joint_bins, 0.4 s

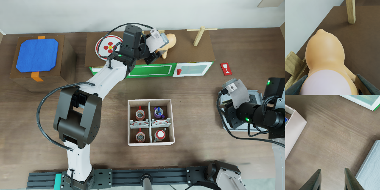R joints -17 59 62 -69 -21 -39, 228 -254 230, 45 23 -86, 45 -89 -1, 22. L joints -25 123 92 2 30 30, 515 -64 182, 50 -75 -43, -86 -44 -24, 51. Camera 68 28 791, 35 -1 -94, -3 -100 0

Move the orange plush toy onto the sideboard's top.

128 128 128 128 128 128 63 128 128 128 128 128 128 121
